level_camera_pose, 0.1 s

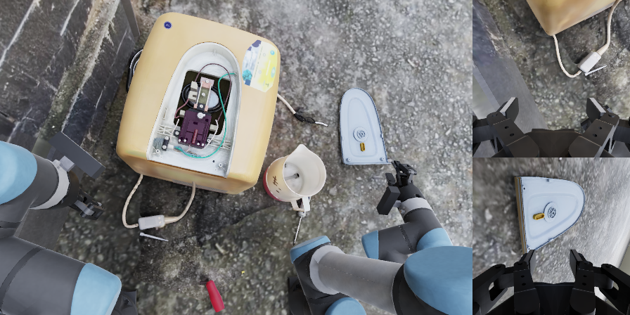R 650 807 151, 19 62 76, -6 -76 64, 44. L -224 642 52, -1 100 0, 79 0 -62, 85. Camera 957, 16 96 21, 99 -17 0
R663702288519562576494424564044 L444661263499600500579500438085

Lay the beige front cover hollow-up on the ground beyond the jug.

done
